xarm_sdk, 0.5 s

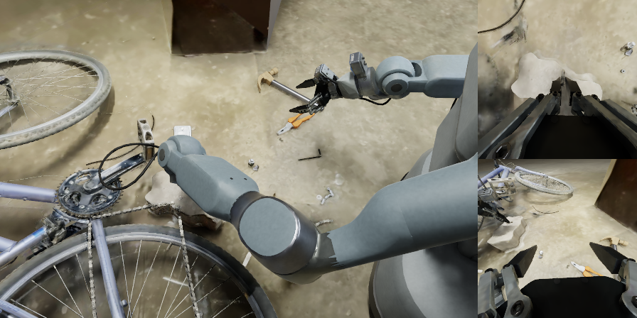R 429 -208 247, 83 12 -55, 14 -99 0, 101. L 625 116 131, 24 -29 -92, -85 -52 -6, 10. Camera 247 559 1052, 24 -51 -83, -90 -43 0
right.set_servo_cartesian([429.4, -207.8, 247.1, 180.0, -56.8, 8.3])
right.set_gripper_position(850)
left.set_servo_cartesian([624.8, 115.8, 130.6, -176.5, -22.1, -59.6])
left.set_gripper_position(81)

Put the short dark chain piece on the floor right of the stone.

left.set_servo_cartesian([613.1, 59.5, 96.3, -176.8, -26.6, -42.6])
left.set_gripper_position(0)
